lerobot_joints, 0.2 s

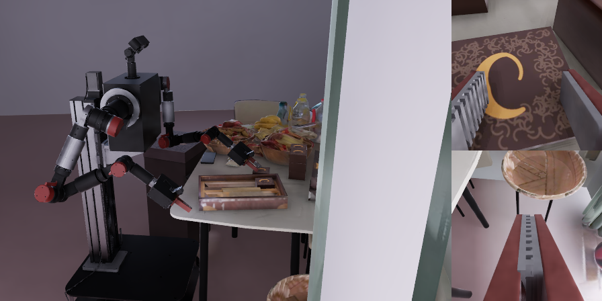R joints 67 -69 -71 -136 26 64 1, 315 -402 125, 79 0 -62, 2 -100 3, 0. L joints -93 -98 125 -102 23 57 -22, 562 188 62, 79 -21 -58, -26 -97 0, 42. Camera 607 -1776 870, -10 93 -34, 99 11 0
{"right_j1.pos": 67.0, "right_j2.pos": -68.9, "right_j3.pos": -71.0, "right_j4.pos": -136.4, "right_j5.pos": 26.4, "right_j6.pos": 64.3, "right_j7.pos": 1.0, "right_grip.pos": 0, "left_j1.pos": -92.7, "left_j2.pos": -97.5, "left_j3.pos": 124.8, "left_j4.pos": -101.6, "left_j5.pos": 23.4, "left_j6.pos": 56.7, "left_j7.pos": -21.7, "left_grip.pos": 60}

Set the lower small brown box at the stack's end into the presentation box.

{"right_j1.pos": 67.0, "right_j2.pos": -69.6, "right_j3.pos": -70.6, "right_j4.pos": -136.4, "right_j5.pos": 26.6, "right_j6.pos": 64.3, "right_j7.pos": 0.1, "right_grip.pos": 0, "left_j1.pos": -91.4, "left_j2.pos": -98.9, "left_j3.pos": 125.8, "left_j4.pos": -103.6, "left_j5.pos": 25.0, "left_j6.pos": 60.3, "left_j7.pos": -22.1, "left_grip.pos": 60}
